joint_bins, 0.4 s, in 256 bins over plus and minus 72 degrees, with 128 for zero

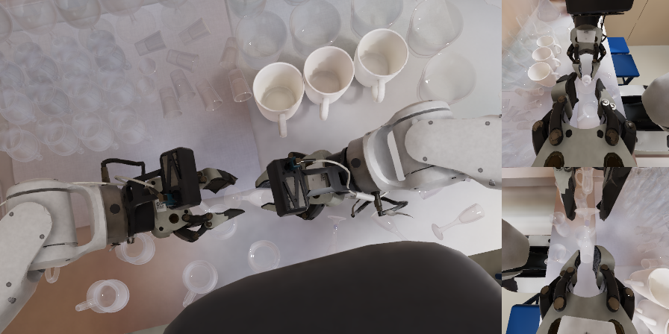R joints 7 -33 -31 -115 -29 -24 4, 310 -30 141, 0 84 -54, 100 0 0, 23. L joints 53 -37 -37 -111 42 -43 -11, 310 19 192, -1 -94 -33, -100 1 0, 30. Camera 189 18 971, 20 -4 -98, -21 -98 0

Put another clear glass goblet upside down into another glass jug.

128 128 128 128 128 128 128 103 124 130 133 128 127 129 130 0
